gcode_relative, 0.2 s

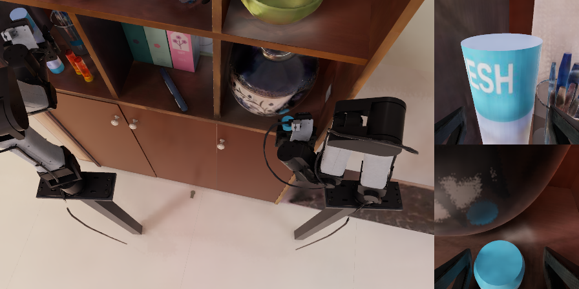R 208 -208 22, 95 10 -29, 12 -99 3, 67. L 388 540 172, 94 34 -6, 34 -94 0, 76. Camera -253 0 918, 39 1 -92, 3 -100 0

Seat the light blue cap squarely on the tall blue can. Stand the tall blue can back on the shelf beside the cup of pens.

T1 G91 G1 X0.1 Y-0.1 Z0.4 A0.0 B0.0 C0.0 S67.8
T2 G91 G1 X0.4 Y0.1 Z0.9 A0.0 B0.0 C0.0 S75.6
